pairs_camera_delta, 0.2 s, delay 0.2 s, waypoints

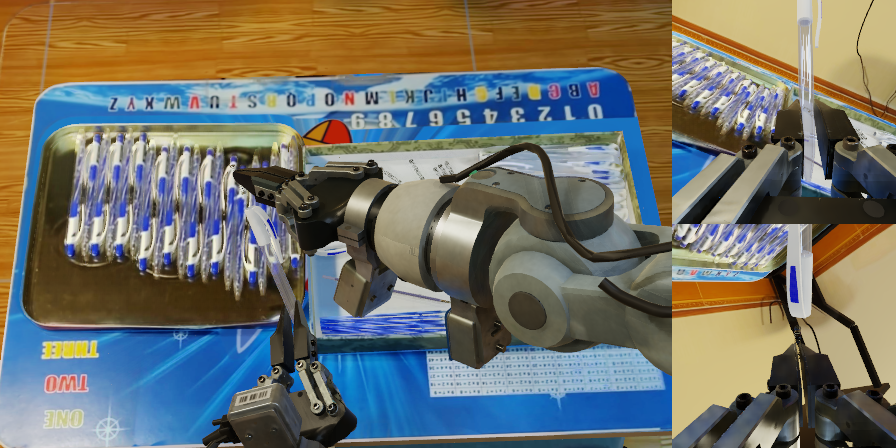R -74 -38 878, -76 -24 60, -64 44 -63, 3. L -36 74 909, -5 -82 57, 91 -27 -31, 9. Camera 916, 0 -51 -86

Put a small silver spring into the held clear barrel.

R: position x=-2 y=-2 z=-6 rotation rx=+0.9 ry=-0.5 rz=+0.3 grip=-3 | L: position x=+0 y=+0 z=+0 rotation rx=-0.1 ry=-0.1 rz=+0.3 grip=-9
